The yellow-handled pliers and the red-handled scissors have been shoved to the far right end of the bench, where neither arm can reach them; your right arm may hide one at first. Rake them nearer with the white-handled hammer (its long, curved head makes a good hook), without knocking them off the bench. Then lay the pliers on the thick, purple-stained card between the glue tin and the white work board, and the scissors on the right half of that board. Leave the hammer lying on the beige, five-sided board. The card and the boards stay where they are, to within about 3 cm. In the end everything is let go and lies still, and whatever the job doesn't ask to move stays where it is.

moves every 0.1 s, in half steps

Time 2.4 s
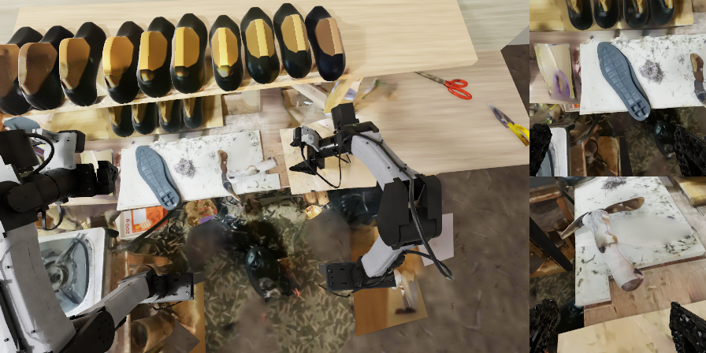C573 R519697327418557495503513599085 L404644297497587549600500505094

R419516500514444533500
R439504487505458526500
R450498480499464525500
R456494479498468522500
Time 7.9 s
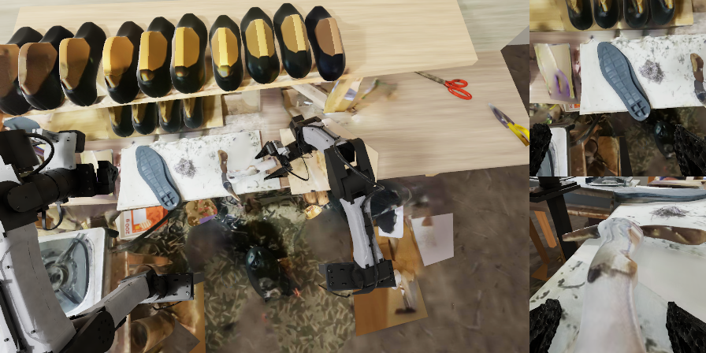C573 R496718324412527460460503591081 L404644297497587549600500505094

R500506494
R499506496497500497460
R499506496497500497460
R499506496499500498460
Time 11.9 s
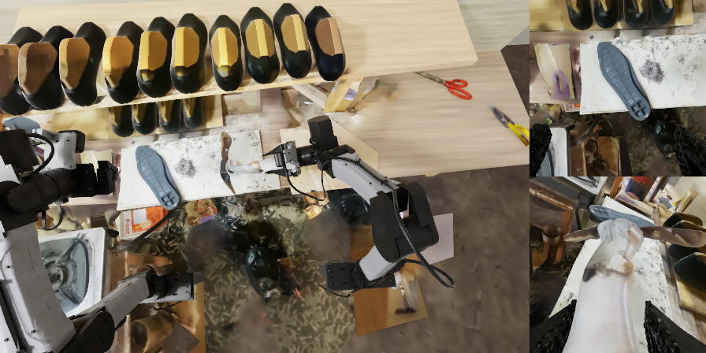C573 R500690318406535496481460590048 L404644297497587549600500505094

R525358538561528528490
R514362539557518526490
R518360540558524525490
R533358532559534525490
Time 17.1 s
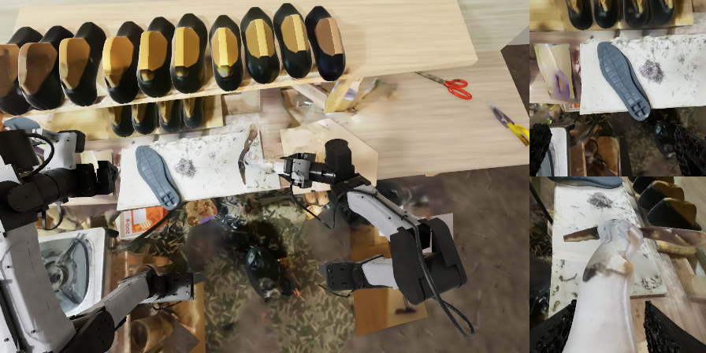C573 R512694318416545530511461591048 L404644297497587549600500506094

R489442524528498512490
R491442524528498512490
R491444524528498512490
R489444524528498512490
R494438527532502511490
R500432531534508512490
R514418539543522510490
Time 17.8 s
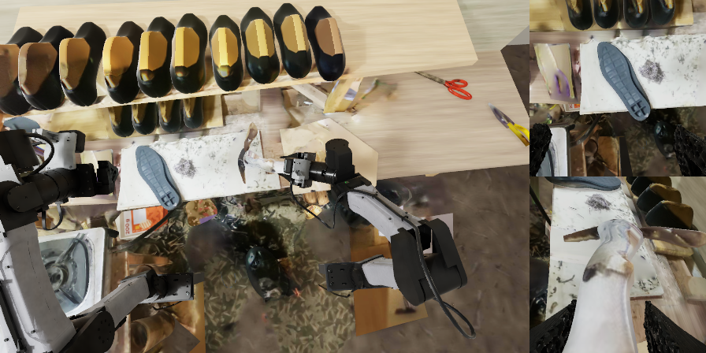C573 R512692318415543531512458590048 L404644297497587549600500506094

R526408547551536510490
R537404554553546511490
R543400562555552511490
R549396564555556511490
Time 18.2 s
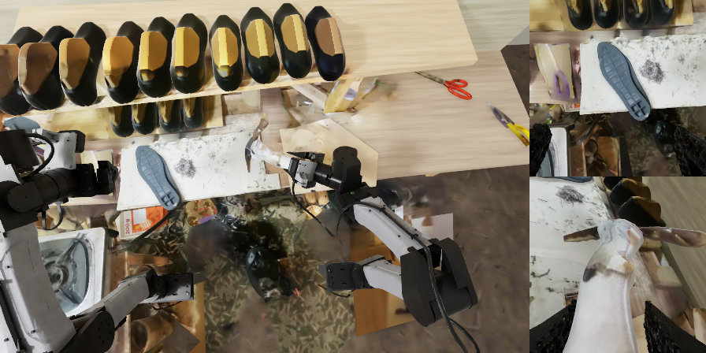C573 R517687321423539550526448581048 L404644297497587549600500506094

R553392563557560512490
R560390559554562513490
R569388557554564515490
R580390554550568516490
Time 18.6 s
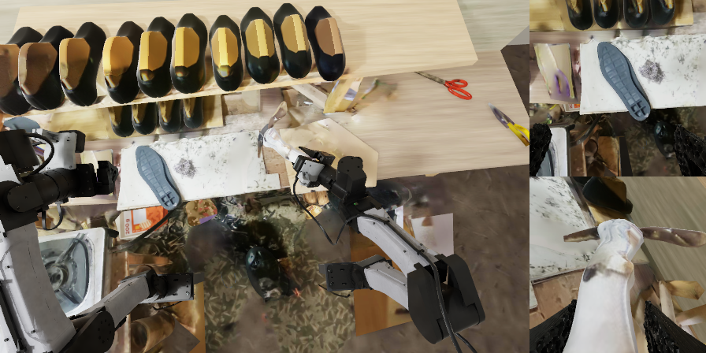C573 R525684325438535570542439568048 L404644297497587549600500506094

R589392552547570517490
R597396548543572518490
R604400544540572520490
R611404542540574522490
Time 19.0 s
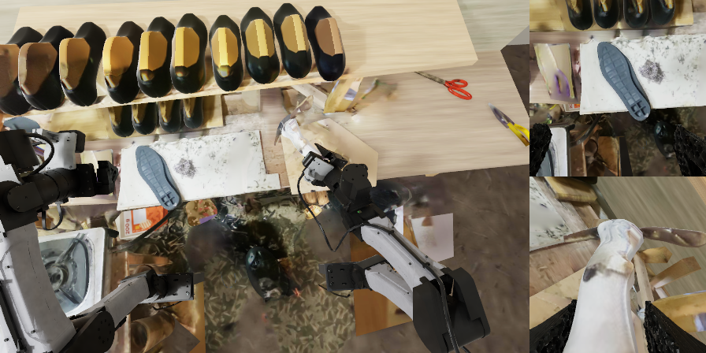C573 R536683327458533584556437553048 L404644297497587549600500506094

R616408539538576521490
R619410536538576519490
R625410535538580519490
R634412534536580519490
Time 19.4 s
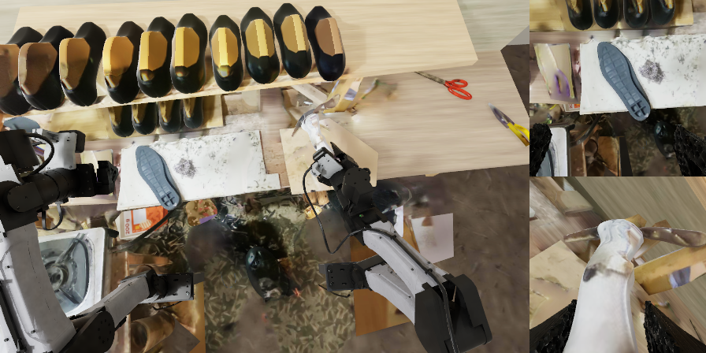C573 R547683329480532592568437537048 L404644297497587549600500506094

R640416533536580519490
R613418528535564516490
R611420527535560514490
R610422529534556512490
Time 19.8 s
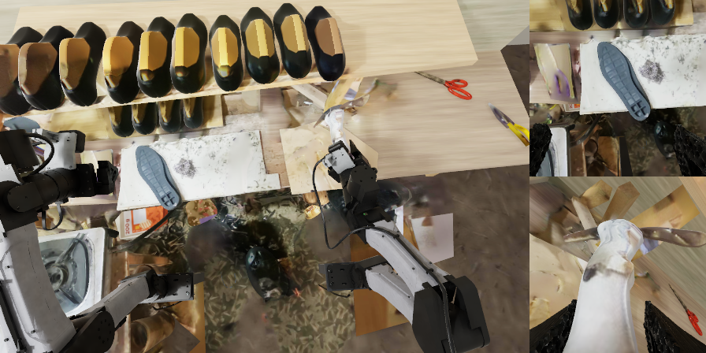C573 R559683331499532595575437522048 L404644297497587549600500506094

R604422529535552510490
R613424534533552509490
R613426540533550507490
R610424544533548507490
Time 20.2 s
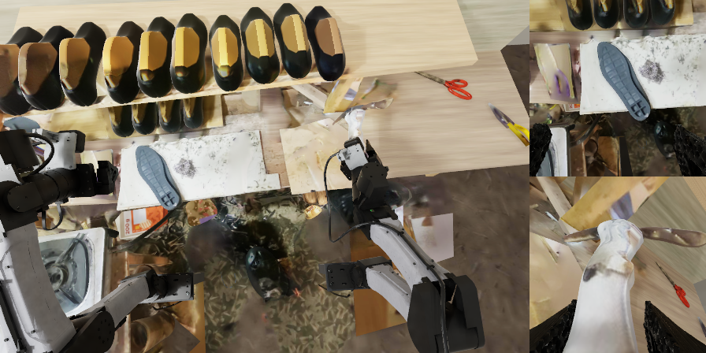C573 R573685333516534593578438509048 L404644297497587549600500506094

R611414548536548506490
R612404552540546505490
R612400552541546503490
R616404553541544501490
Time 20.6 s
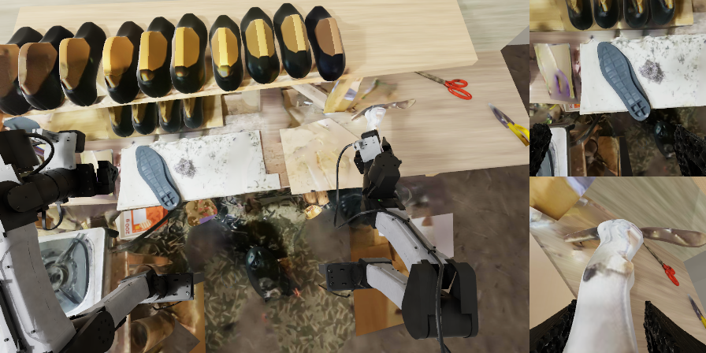C573 R586686336529536589580440499048 L404644297497587549600500506094

R614406553542542499490
R611404554542540499490
R610402560542536497490
R608400568543534495490
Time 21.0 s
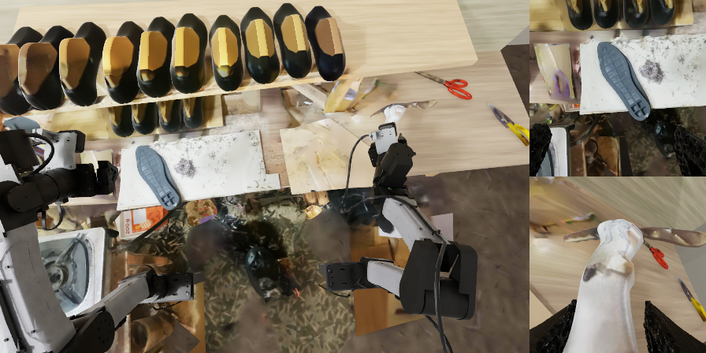C573 R598688340539539584580440491048 L404644297497587549600500506094

R599402568543530495490
R599406569541526495490
R598410571539524494490
R596410571540522492490
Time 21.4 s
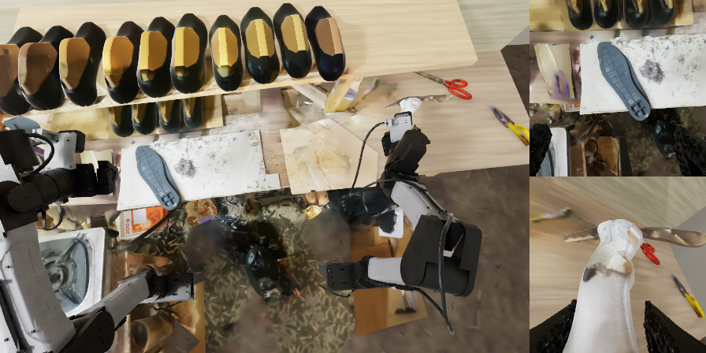C573 R612687348545539580580442483048 L404644297497587549600500506094

R598414573538520492490
R598420573536520491490
R594422572534518491490
R594424570532518490490
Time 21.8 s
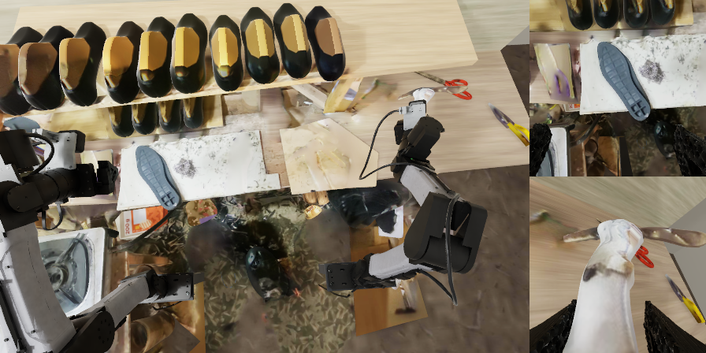C573 R622687357548538579580443479048 L404644297497587549600500506094

R592426565530518490490
R586428562528518489490
R578430553528516489490
R562430538529516487490
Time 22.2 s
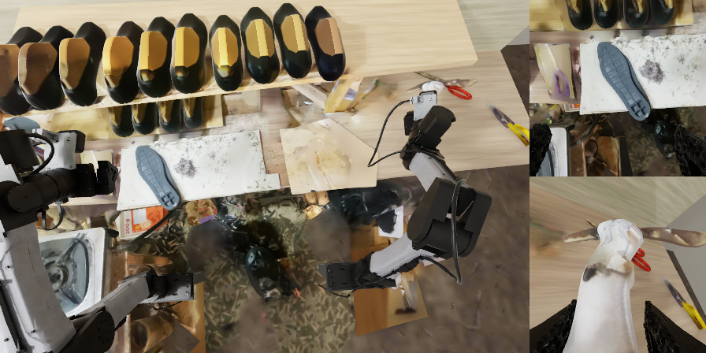C573 R630687363549540578580445478048 L404644297497587549600500506094

R557432535529514487490
R554432536529514487490
R558430539529516487490
R561426536529516485490
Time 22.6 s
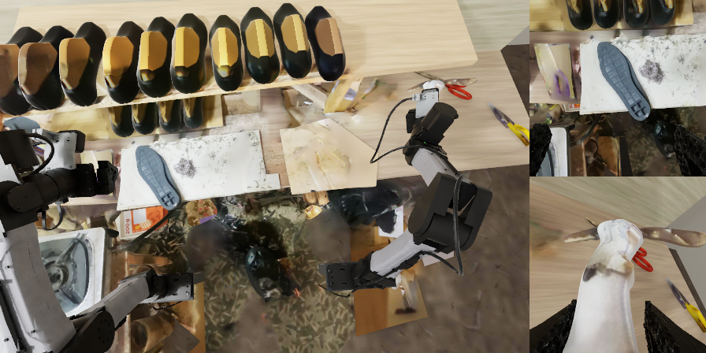C573 R632689366548541577581445479048 L404644297497587549600500506094

R559424533531516486490
R558424531531516486490
R557426533529516485490
R554426530529516485490
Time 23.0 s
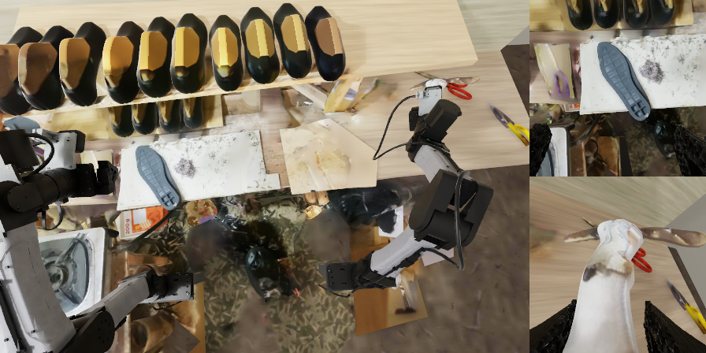C573 R635689368548542577581446479048 L404644297497587549600500506094

R550426529529516485490
R547428526529514485490
R545426523532514484490
R545426523532514484490
